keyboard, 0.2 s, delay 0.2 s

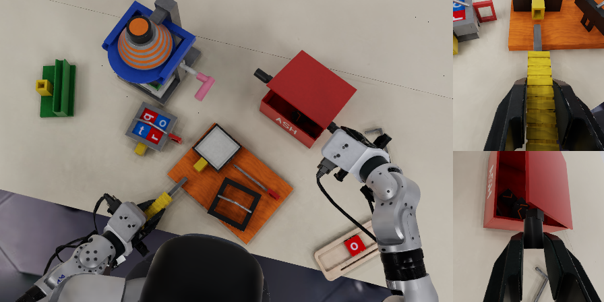R 204 807 224, -31 63 71, 54 -50 67, 17. L -132 888 103, 60 49 63, 72 0 -69, 20. Camera 911, 0 97 23, 100 0 0

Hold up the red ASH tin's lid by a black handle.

R> a2 f12 s2 x10 L> x14
